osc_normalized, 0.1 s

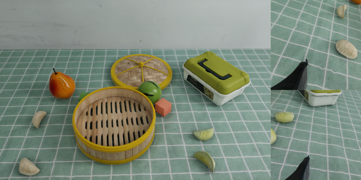R 171 -303 121, 93 -2 -37, 5 -98 19, 100. L 175 308 111, 86 4 -51, 18 -95 24, 100. Camera 11 27 510, 74 -2 -67, -2 -100 1

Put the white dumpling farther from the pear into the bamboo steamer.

[0.000, 0.000, 0.000, 0.000, 0.000, 0.000, -1.00, 0.068, -0.020, -0.010, -0.079, 0.152, 0.063, -0.79]
